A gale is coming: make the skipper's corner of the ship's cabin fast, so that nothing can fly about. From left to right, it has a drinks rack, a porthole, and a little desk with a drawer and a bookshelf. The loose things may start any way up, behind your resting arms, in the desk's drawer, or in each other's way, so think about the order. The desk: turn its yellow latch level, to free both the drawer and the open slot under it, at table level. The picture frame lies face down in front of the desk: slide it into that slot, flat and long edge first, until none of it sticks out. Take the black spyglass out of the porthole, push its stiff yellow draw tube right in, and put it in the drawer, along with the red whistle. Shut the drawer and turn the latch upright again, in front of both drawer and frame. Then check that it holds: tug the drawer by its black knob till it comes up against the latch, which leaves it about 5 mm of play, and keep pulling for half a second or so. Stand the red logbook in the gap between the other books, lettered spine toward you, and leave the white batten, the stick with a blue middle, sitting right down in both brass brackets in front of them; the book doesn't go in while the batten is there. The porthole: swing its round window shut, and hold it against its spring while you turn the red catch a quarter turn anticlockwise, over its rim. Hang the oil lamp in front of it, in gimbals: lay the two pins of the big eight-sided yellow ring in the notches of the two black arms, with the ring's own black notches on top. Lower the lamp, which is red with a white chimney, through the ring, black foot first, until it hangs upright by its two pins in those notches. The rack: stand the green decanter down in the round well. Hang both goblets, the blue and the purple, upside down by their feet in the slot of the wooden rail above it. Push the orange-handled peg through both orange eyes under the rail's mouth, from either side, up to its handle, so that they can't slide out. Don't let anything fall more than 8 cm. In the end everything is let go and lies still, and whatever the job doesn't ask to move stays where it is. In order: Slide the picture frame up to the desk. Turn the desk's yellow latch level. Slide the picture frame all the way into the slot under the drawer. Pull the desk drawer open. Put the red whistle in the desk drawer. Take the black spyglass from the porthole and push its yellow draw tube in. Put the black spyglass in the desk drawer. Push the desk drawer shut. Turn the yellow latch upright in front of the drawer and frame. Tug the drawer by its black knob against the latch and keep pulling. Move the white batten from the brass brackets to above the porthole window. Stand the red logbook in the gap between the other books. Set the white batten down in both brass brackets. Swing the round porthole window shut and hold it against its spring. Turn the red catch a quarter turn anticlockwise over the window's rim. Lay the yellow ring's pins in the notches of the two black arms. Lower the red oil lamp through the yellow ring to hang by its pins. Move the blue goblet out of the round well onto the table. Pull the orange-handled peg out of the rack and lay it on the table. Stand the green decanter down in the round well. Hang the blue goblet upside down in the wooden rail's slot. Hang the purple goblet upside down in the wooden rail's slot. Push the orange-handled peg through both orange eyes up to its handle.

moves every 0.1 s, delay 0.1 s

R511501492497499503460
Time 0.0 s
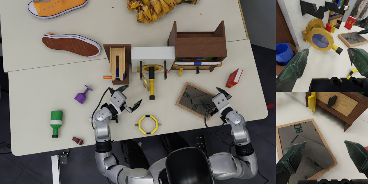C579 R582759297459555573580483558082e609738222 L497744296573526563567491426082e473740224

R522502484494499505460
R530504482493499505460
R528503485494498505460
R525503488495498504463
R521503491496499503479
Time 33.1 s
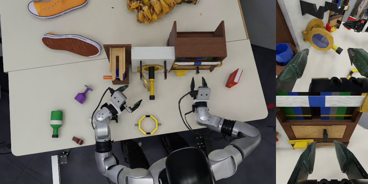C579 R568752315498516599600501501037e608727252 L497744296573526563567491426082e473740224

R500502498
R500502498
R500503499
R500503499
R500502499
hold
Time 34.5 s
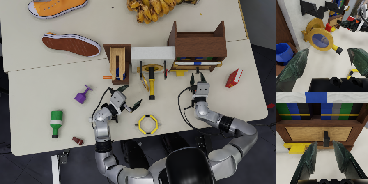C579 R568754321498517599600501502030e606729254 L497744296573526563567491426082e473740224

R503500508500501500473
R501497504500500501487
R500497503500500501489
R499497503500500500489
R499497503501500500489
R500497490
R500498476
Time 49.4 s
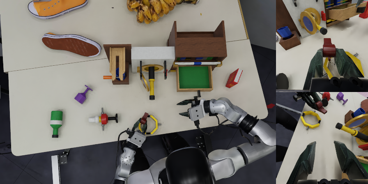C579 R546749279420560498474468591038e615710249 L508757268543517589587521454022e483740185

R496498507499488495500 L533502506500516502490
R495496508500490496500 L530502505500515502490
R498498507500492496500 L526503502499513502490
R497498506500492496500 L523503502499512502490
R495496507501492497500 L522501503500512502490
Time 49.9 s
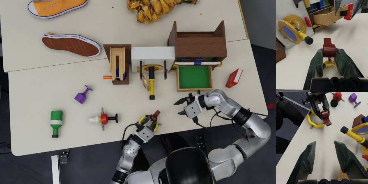C579 R544749279426566483455472585038e610715255 L519757271559518578575524438022e481743193

R497496507501494498500 L518502502499510502490
R498496506501495499500 L515502501499508501490
R495496505501495499500 L510501500499504500490
R493496505501494499500 L506501499
R493497505501493499500 L505500499
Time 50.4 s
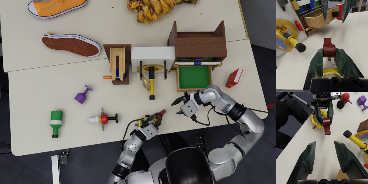C579 R542750279432569474444475579038e606717260 L524757273567520571567526430022e480745198

R493498506501493499500 L504499499
R494497505501494499500 L504499499
R496496506 L504499499
R498494506 L503499499
R498493506 L502499500
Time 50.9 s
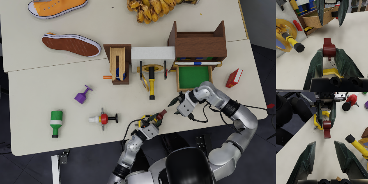C579 R540751279438571466435477573038e602718263 L525757273567520571566525430022e480745198

R498492506
R498493506
R498493506
R498494505
R498495503
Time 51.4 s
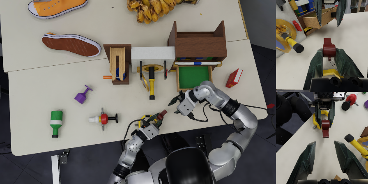C579 R539751280437571467436477573038e602718264 L525757273568520571566525430022e481745198

R499496502
R499498500
hold
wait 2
R497504494506505498500
R493507489512511496500
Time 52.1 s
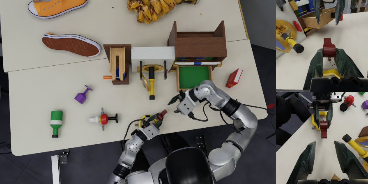C579 R539750280436570469437475574038e602718264 L525757273568520571566525430022e481745198

R490513486512509496500
R489515488508506497500
R491516493505504498500
R494514495503503497500
R495513496502502498500
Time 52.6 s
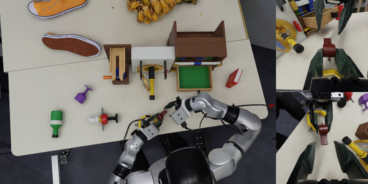C579 R534753276435575486444466576038e604717262 L525757273568520571566525430022e481745198

R496512497
R496510498
R497511498
R497510498
R499508499
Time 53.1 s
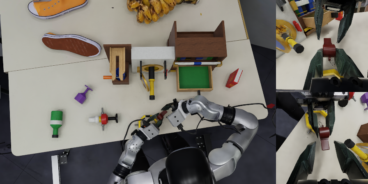C579 R532756275435575487445465576038e603719263 L525757273568520571566525430022e481745198

R501507499
R502505500500500499468
R501505500499500499468
R501505499499500499481
R502505499
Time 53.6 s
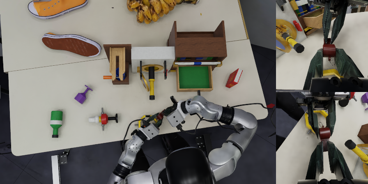C579 R531757275435575487445466576006e602720263 L525757273567520571567525430022e481745198

R502504499
R502503499
R502502499 L500498500
R501502500 L500498500
L500498500
L500498500
L500498500
L500498500
L500498500
L500498500
L500498501
L500498501
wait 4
R501499500
R502499500
R502499500500501500529
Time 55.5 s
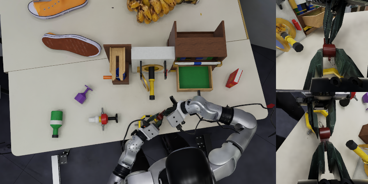C579 R531757275436575487445466576004e602720263 L525758273568521571566525429022e481745198

R502499500500501500529
R501499501500501500518
R500498503 L503501497
R500499503 L503501497
R499498503 L502501498
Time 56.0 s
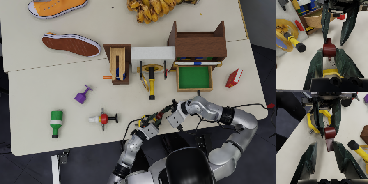C579 R532758274437576486443467575032e602720263 L524757273566520572567526431022e480745198

R499498503 L502501498
R499501504500499498500 L502501498
R499503505499496494500 L502501498
R499505506498494492500
R500506506497493491500
R498501503498494496500 L494509502497498502490
R498498502500497499500 L495508502498498502490
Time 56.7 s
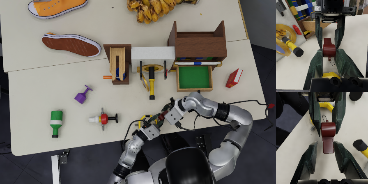C579 R533761275447582479436478573032e598720266 L526755272569517570565526429022e481745198

R498496501501499501474 L496506502
R496495501502499502474 L497503501
R497495500502499501486 L497502502
R497495499501498501491 L496501503
R497496499501498501491 L496502502
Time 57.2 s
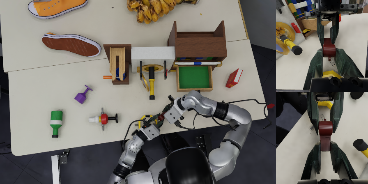C579 R533761276448583479436478573016e597720267 L526756272569518570565526428022e481745198

R498497499501499501491 L497502502
R498498499 L497502501
R498498499 L497503501
R499498499 L497503501
R499498499 L498503501
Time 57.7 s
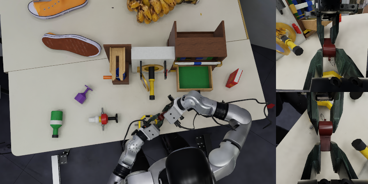C579 R532760277448583480435477573016e597719267 L526756272569518570565526429022e481745198

R499498499 L498503501
R499498499 L498503501
R499498499 L498503501
R499499499 L498503501
R499499499 L498503501499499501518
R499499499 L498503501499499501518
L499502500499500500513
L503498498
L503498498
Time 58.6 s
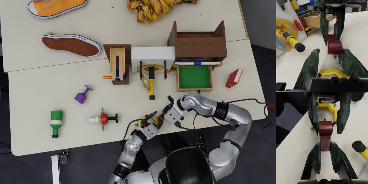C579 R532760276448583478434477572016e597719267 L524758273567520572567526430038e480745198

L503498498
L503498498
L496495490
L489492483502502499500
L482489478
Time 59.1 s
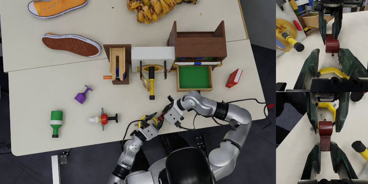C579 R532760276448582479434477572016e597719267 L524758271568521571566526429038e480744197

L480488479502501498500
L487490487
L494492496
R510491507500505497490 L499495500
R520482514501510493490 L500498499
